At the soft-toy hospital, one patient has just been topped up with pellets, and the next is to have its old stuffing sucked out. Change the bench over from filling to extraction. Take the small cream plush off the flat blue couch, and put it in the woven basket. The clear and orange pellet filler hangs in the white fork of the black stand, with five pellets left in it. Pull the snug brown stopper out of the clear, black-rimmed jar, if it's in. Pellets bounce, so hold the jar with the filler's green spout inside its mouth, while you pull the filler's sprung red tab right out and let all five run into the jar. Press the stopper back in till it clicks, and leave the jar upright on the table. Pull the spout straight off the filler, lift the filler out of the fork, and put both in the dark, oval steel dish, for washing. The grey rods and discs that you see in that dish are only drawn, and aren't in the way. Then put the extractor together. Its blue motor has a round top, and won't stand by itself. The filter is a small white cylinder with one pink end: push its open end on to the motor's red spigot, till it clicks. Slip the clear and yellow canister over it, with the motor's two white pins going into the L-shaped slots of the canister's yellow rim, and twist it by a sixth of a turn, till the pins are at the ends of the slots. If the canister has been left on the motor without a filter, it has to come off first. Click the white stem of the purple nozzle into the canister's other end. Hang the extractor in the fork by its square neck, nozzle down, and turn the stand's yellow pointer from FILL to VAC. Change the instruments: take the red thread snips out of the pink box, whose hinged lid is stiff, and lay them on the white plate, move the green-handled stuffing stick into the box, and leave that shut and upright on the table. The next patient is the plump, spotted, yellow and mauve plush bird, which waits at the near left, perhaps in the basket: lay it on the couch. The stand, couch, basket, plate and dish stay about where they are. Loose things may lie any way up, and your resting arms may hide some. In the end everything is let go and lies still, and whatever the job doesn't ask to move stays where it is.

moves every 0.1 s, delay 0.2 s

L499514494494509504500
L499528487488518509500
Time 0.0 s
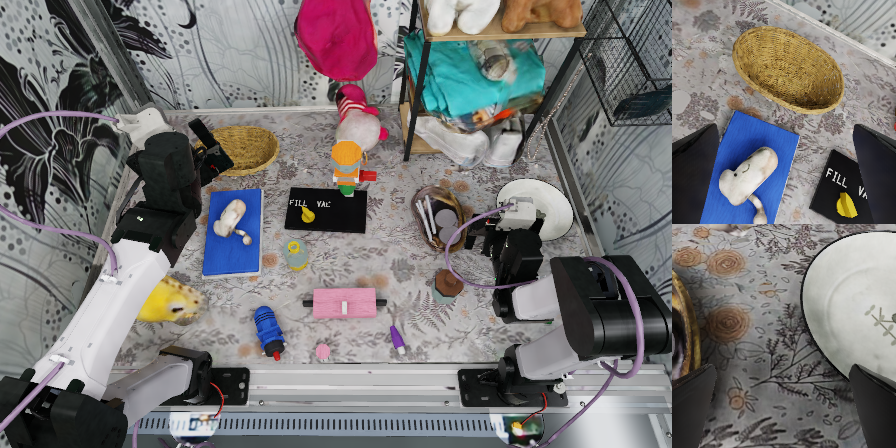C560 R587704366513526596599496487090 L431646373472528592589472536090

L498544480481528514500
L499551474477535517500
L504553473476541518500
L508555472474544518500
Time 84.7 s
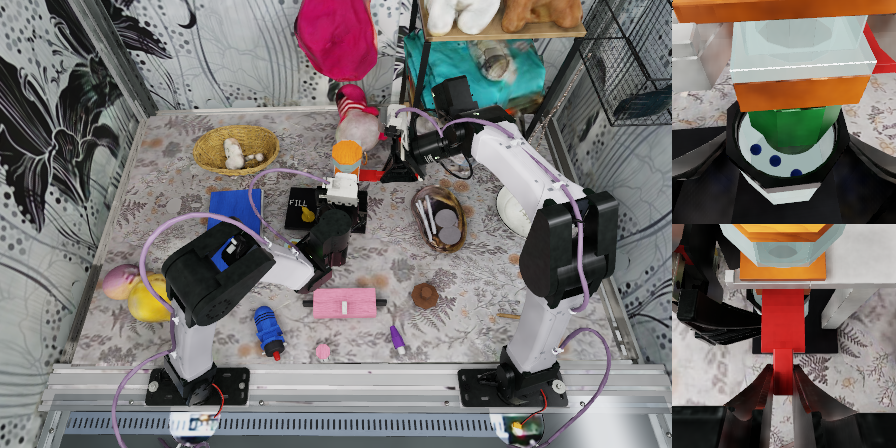C560 R520671376414551507508500600012 L504689381517505598599499483056

R500501497
R500501497
R501501497
R500501497
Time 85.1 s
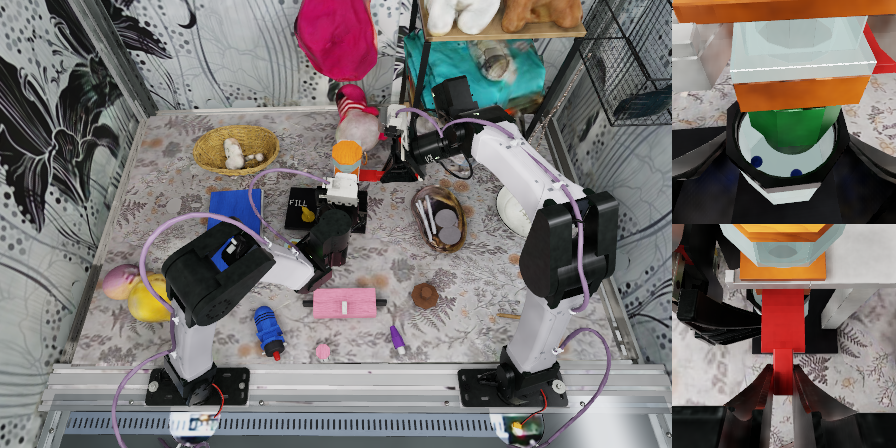C560 R520671376414551507508500600012 L504689381517505598599499483056

R500501497
R501501497
R501501497
R500501497
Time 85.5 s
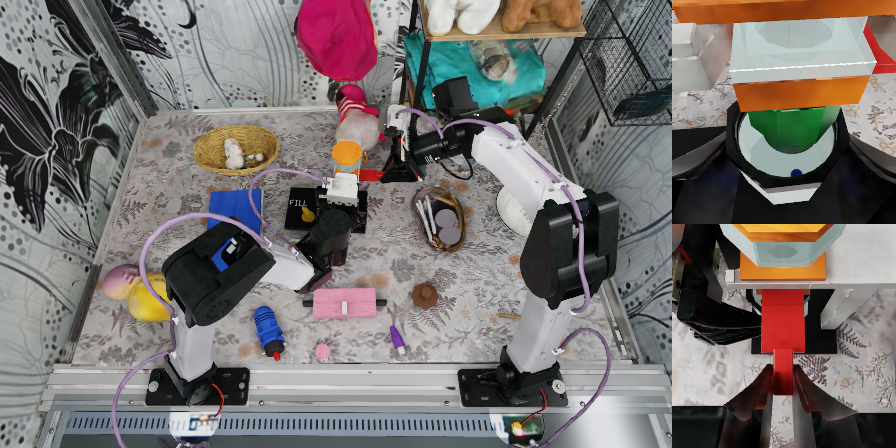C560 R520671376414551507508499600012 L504689381517505598599499483056

R496501498
R491501498
R491501498
R488501499
R487500501
R485500501
R483500502
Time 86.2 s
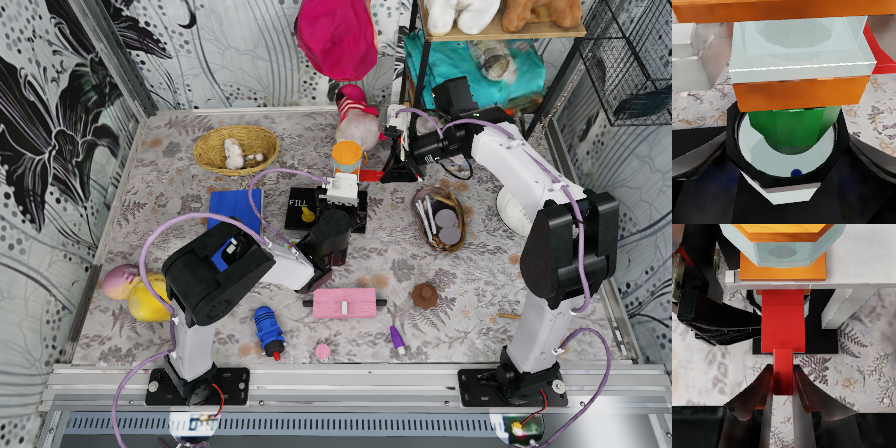C560 R520671376414551507509500600012 L504689381517505598599499483056

R483500502
R482500502
R484500503
R486501503
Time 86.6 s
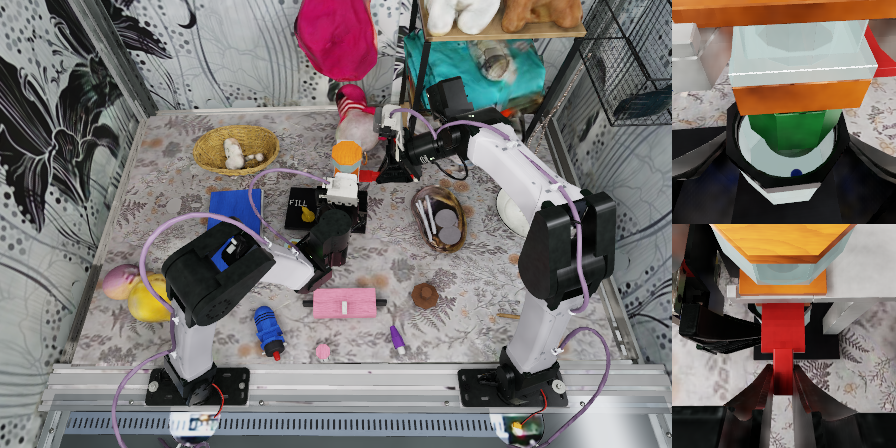C560 R518671375415552508509500600012 L504689381517505598599499483056

R489501504
R490501504499500501529
R490501504500500501529
R490501504500500501526
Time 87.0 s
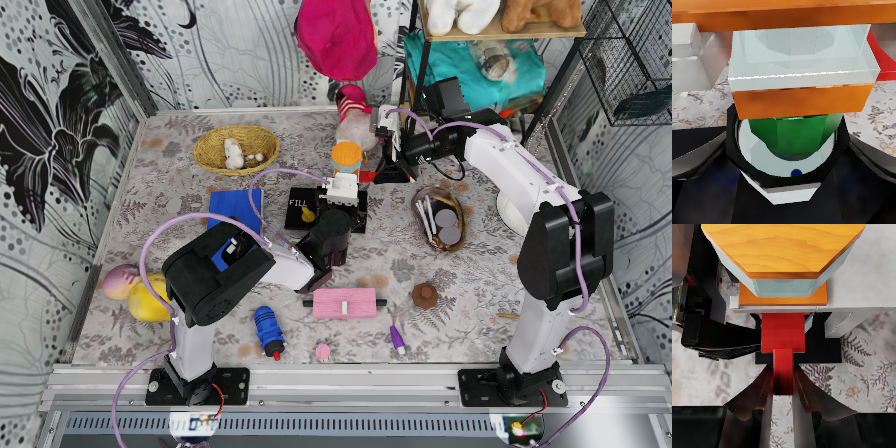C560 R517671375415552508509500600013 L504689381517505598599499483056

R490501504
R490501504
R490501504
R491501504
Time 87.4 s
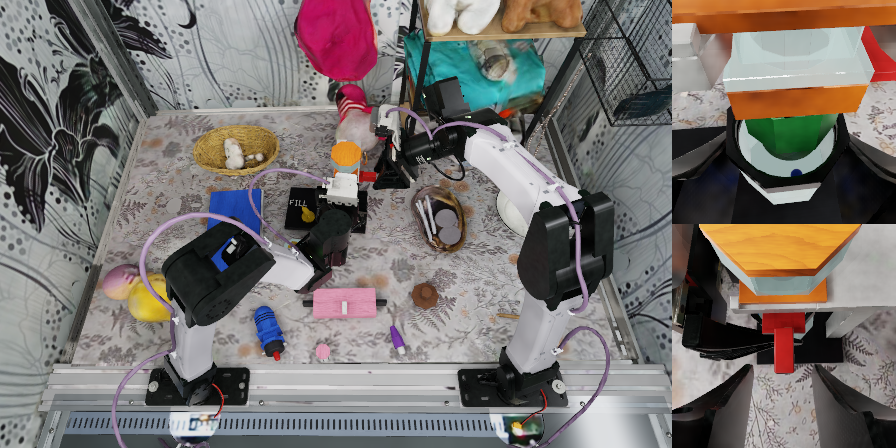C560 R517671375415552508510501600040 L504689381517505598599499483056

R492502503
R495503503
R497503504
R498504504
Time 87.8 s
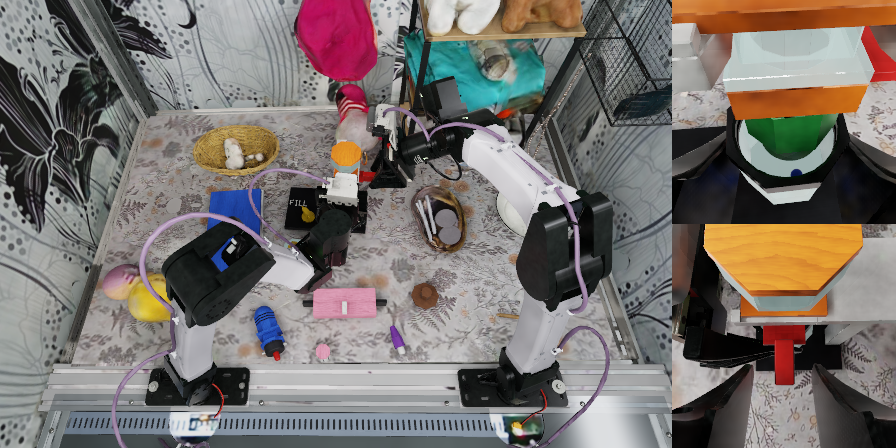C560 R515670375414551508509500600040 L504689381517505598599499483056

R498504504
R498504503
R498504503
R498504503
R498504503
R498504503
R498504503
R498503503
R499500503
